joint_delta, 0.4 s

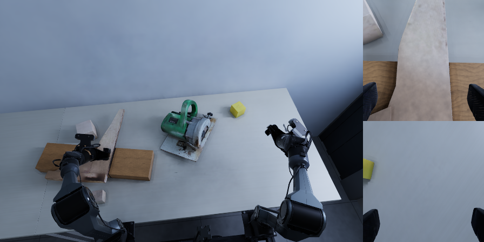R joints -21 73 -52 2 40 33, 298 -424 197, 52 -19 -83, -75 -57 -34, 98. L joints 28 92 -50 -46 33 73, 357 394 132, 58 -13 -80, -18 -98 3, 99. Camera -125 32 1053, 55 -4 -83, -9 -100 -2

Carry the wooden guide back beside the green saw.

R500500500500500500502 L486544499458462530501
